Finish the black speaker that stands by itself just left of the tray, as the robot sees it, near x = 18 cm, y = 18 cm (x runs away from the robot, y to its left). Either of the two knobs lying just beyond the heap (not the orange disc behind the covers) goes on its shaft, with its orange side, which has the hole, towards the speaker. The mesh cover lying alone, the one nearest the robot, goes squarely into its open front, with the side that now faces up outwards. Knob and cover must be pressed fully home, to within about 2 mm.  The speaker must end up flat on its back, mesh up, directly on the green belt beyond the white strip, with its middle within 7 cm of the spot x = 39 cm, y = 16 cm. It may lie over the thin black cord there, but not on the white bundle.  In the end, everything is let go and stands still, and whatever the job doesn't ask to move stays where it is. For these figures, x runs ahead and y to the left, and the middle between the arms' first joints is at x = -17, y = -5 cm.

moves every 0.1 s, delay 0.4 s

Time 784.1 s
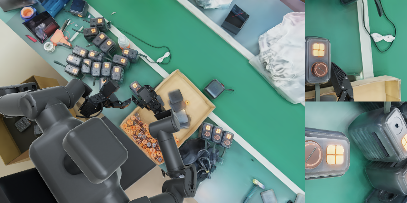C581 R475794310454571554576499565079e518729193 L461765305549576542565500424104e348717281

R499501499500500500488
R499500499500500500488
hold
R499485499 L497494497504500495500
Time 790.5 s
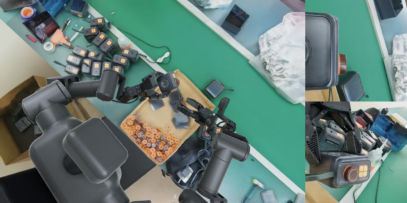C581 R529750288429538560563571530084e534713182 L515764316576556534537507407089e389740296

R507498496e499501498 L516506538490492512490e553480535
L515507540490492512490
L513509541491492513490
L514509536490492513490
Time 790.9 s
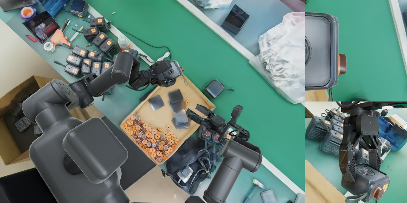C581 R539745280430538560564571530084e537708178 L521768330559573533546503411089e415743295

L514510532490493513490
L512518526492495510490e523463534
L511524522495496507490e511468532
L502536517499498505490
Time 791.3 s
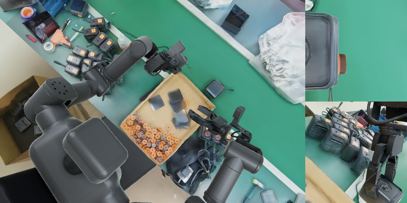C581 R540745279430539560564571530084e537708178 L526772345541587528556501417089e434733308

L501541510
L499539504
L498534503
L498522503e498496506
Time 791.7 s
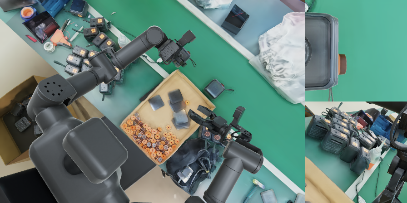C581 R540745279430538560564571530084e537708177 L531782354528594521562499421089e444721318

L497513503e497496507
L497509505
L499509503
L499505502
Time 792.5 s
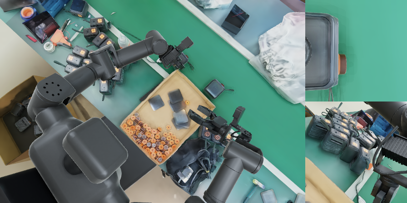C581 R540745279430538560564571530084e537708177 L531801355527594521562500421089e443719321

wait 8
L500501500
L500503500
L500502500500500500516
L500501500500500500516
L500501500500500500513
L499501500500500500507
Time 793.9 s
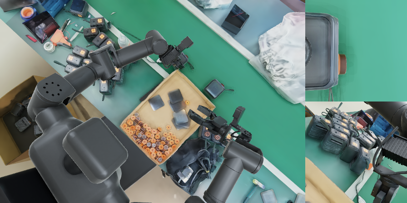C581 R540745279430538560564571530084e537708177 L531801356527594521562500421089e443719321

L499502500
L499502500
L499502499
hold
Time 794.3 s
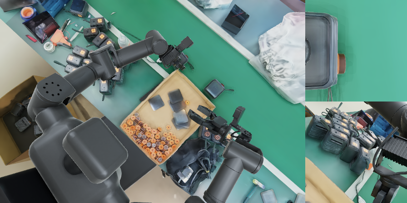C581 R540745279430538560564571530084e537708177 L532801356527594521562500421103e443719321

L499481499
L500461499
L502449499
L500449497
L499463489500507498480e493496509
L496477482499513498480e487495514
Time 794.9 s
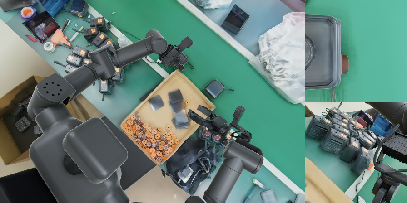C581 R540745279430538560564571530084e537708177 L531797355526594521562501421104e443719321

L489488484501517500483
L491492482501519499492
L489496478501519499500
L487499477501519500500e479491517
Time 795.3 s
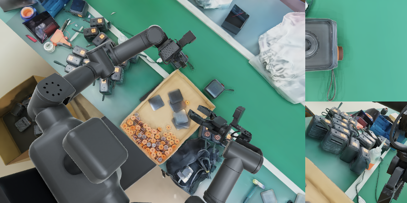C581 R540745279430538560564571530084e537708177 L530780352529594518557499418097e441718323

L487501474500520500500e478488520
L486499477502520499500
L487499475501520499500
L486500474501520499500
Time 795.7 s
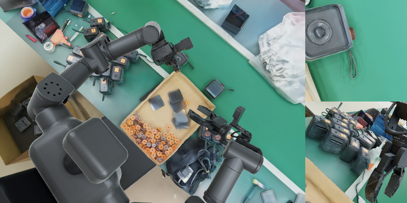C581 R540745279430538560564571530084e537708177 L526777343534593510533498406084e434717328

L486500475501520499500e483479519
L488498475501520499500e485474520
L486499478502520500500
L487499475501520499500
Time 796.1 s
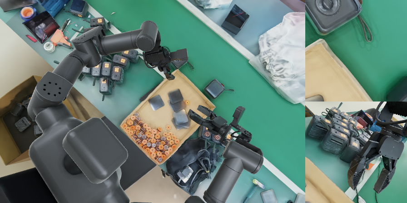C581 R540745279430538560564571530084e537708177 L521777332537593499505497400084e427713335

L487499474501520499500
L487499474500520499500
L487499474500520499500
L486500475501520499500
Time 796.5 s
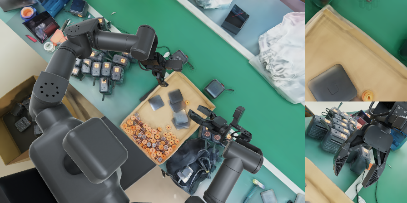C581 R540745279430538560564571530084e537708177 L516777322537592489477498403084e421705341

L487500474501520499500
L487500474500520499500
L487503477500519499500
L488507479500519499500
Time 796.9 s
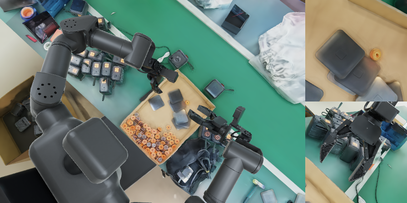C581 R540745279430538560564571530084e537708177 L511777311534592478450498413084e417700344

L488516479500517500500
L488524480500513500500
L490526482500510500500
L491526485500509500500
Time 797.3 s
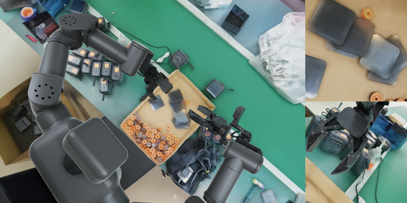C581 R540745279430538560564571530084e537708177 L506777301528591470427499431084e416696346

L494522489499507500500
L494519491499505501500
L497512495500503501500
L498507495
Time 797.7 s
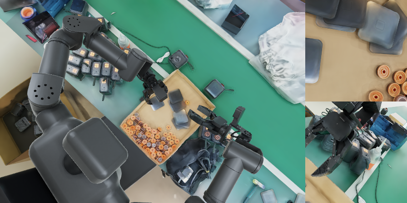C581 R540745279430538560564571530084e537708177 L503786294523591465416501446084e417697345

L500503498
L499502498
hold
hold
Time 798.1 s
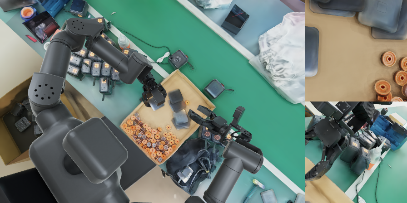C581 R540745279430538560564571530084e537708177 L501792291521591464413500451084e418699344

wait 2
L500502499
L500505500500501500500
L500506501
L500505501
L500504500
L500505500500501500500
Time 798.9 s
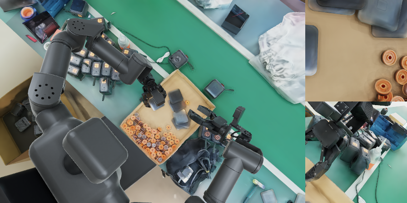C581 R540745279430538560564571530084e537708177 L501793291520591463413500451084e418699344

L499506501
L499504501
L499504500
L500505500
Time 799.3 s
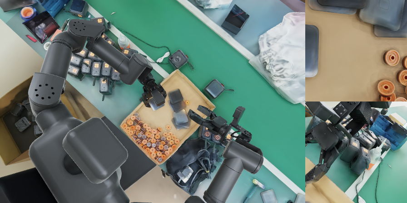C581 R540745279430538560564571530084e537708177 L501795291520591463412500452084e419700344

L500507501500501500500
L500505501
L499504501
L500505500
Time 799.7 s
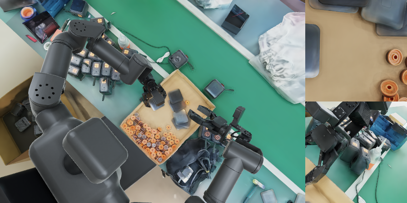C581 R540745279430538560564571530084e537708177 L501797291520591463412500453084e419701344

L500506500
L500505500
L500505500
L500505501
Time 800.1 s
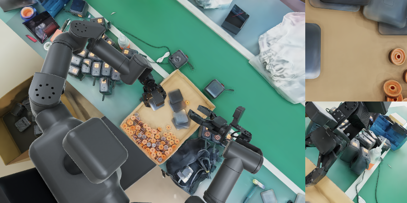C581 R540745279430538560564571530084e537708177 L501798291520591463412500453084e419701343

L500505500
L500504500
L500504500
L500504500
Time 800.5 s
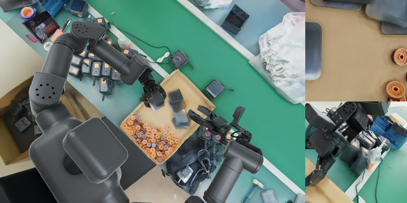C581 R540745279430538560564571530084e537708177 L501800291520591463412500453084e419702343

L500504500
L500505501
L499505501
L499506502
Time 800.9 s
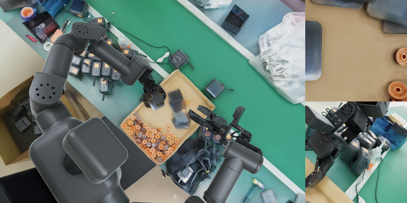C581 R540745279430538560564571530084e537708177 L501802291520591463412500453084e419703342

L500500500
hold
hold
hold
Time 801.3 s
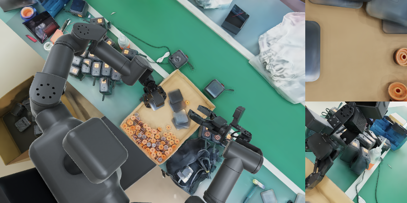C581 R540745279430538560564571530084e537708177 L501803291520591463411501454084e420703342

L500499500499500500477
L500499500499500500477
L501499502500500499481
L499502504501500500490
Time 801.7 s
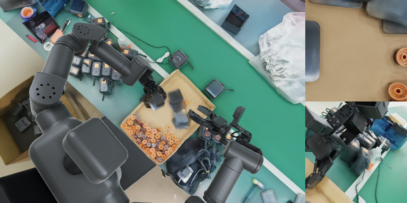C581 R540745279430538560564571530084e537708177 L501803291520591463412500453085e420703342

L499502503501500500489
L499502503501500500489
L499502503
L499502504
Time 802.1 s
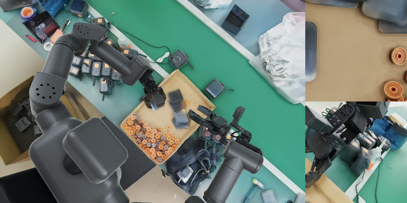C581 R540745279430538560564571530084e537708177 L501802290520590462411500454073e420703342

L499502504
L499502503
L499502503
L499502504
L499502504
L499502503
L499493503
L499485503
L500467502500494500490
L502454502500489500490
L506448504500487498490
L509448507499487498490e489495503
L510462514499484498490e490502500
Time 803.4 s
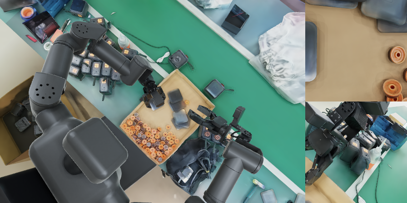C581 R540745279430538560564571530084e537708177 L500798290520591463412500452073e419702343

L512477516499482498490
L510489520499481500490
L513492523499481499490
L514494525499481499490
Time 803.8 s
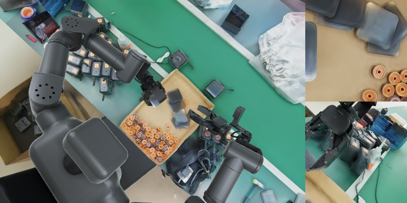C581 R540745279430538560564571530084e537708177 L502780294527591468423500436073e415698345

L513496526499481499490
L514496526499481499490
L513497526499481500490
L515497526499480499490
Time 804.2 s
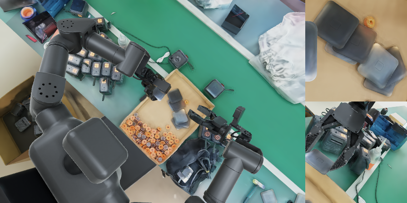C581 R540745279430538560564571530084e537708177 L506776303535591477444501417073e413702344

L515497526498480499490e505505497
L513497526498481499490e505499500
L514496531500480499490
L515496529499480499490
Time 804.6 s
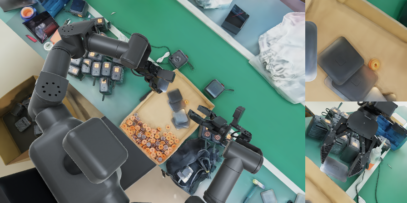C581 R540745279430538560564571530084e537708177 L510776314540591489469502405073e414707341

L515497526498480499490
L514497528499480499490e507499500
L514497527499480499490e507498500
L513497530500481499490
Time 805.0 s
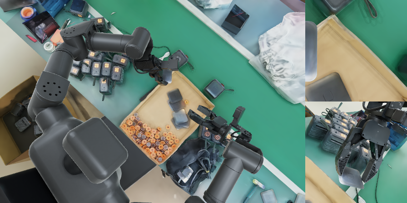C581 R540745279430538560564571530084e537708177 L515775326542591500496502400074e417709340

L514497528499481499490
L514497527499480499490
L514498526499480499490
L512508522499483498490
